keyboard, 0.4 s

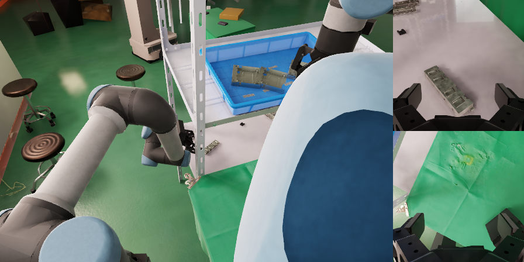R 293 317 494, 0 100 2, 74 1 -67, 85. L 7 850 843, 88 45 15, 17 0 -99, 85. Camera 798, -1 67 74, 100 2 0

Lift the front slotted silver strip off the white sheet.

L> d23 f25 w10 q1 j1
